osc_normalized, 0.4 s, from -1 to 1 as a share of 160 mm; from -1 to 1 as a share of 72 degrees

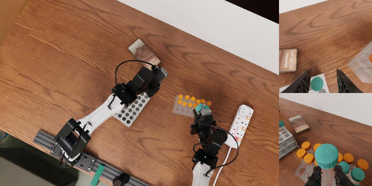R 409 -160 169, 73 55 -41, 60 -80 -1, 14. L 461 45 178, 63 -39 -67, -46 -88 8, 32. Camera 159 -11 1470, 16 8 -98, 44 -90 0

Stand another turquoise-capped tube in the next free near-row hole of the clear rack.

[0.002, -0.002, 0.001, 0.000, 0.000, -0.003, 0.78, -0.003, 0.001, -0.005, 0.002, 0.004, 0.003, 0.28]
